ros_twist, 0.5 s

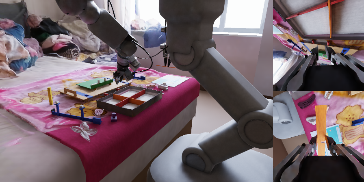R 299 -322 138, -3 24 -97, 97 -23 -9, 29. L 359 98 107, 56 -35 -75, 14 93 -34, 22. Camera -461 948 466, 59 -73 -33, -78 -63 0

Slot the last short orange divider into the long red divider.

right_twist: {linear: {x: 0.059, y: 0.096, z: 0.043}, angular: {x: 0.22, y: 0.05, z: -0.23}}
right_gripper: {position: 0.015}
left_twist: {linear: {x: 0.087, y: -0.006, z: 0.011}, angular: {x: -0.26, y: -0.21, z: -0.15}}
left_gripper: {position: 0.022}
